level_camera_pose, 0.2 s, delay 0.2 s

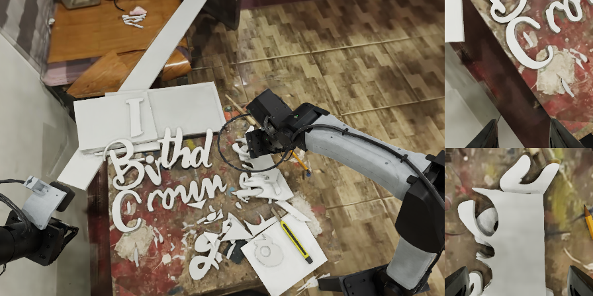R 115 704 345, -12 94 31, 97 4 25, 72. L -319 587 100, 14 93 35, 93 -1 -36, 39. Camera 803, 0 90 43, 100 0 0
R529676336488594531597504525072 L420647275514593535593499464039

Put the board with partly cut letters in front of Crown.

R526684343491594533597500526072
